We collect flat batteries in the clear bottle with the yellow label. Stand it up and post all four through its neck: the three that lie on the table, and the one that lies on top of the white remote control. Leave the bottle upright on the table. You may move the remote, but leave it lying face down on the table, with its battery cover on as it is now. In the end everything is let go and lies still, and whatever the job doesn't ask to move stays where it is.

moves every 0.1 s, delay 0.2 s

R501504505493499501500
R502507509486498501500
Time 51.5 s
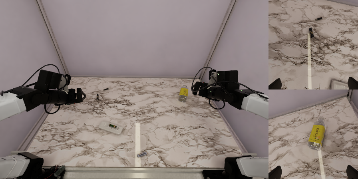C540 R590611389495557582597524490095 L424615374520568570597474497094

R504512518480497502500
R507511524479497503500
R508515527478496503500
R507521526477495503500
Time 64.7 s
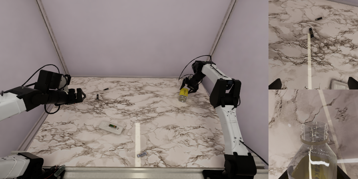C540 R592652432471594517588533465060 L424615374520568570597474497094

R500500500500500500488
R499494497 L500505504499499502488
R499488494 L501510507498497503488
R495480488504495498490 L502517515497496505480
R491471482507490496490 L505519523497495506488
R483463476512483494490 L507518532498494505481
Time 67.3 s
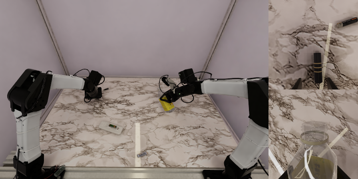C540 R540632394438568540564513576060 L433650413489583554598500519036

R445466481524474523490
R446468480522474524490
R446473478521474524490
R447480477518474524490
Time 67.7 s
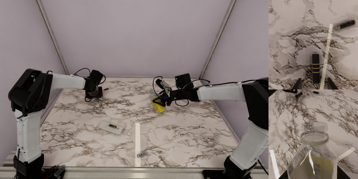C540 R526628388421551534544509589060 L434649414488583555598501520036

R448484474516474524490
R449483473514474526490
R451481472512475527490
R455480472510476527490
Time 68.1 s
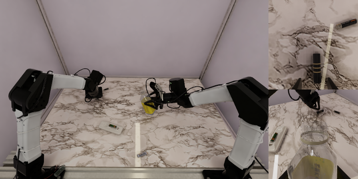C540 R512629383408534520523505597060 L434650414488583554598501520036

R460478474509478525490
R466474478509480523490
R477471485508486518490
R482475486507487517490
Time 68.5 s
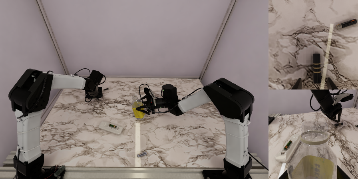C540 R500631377401516502503505600060 L434650414488583554598501520036

R486478487506488516490
R485481488505488516490
R487485487504488514490
R488484487504489513490
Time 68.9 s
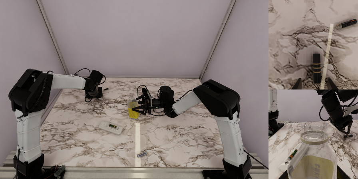C540 R495630375400505493493504600060 L434650414488583554598501520036

R490484488505491512490
R492486490505493510490
R494490490504494509490
R495490491504496507490
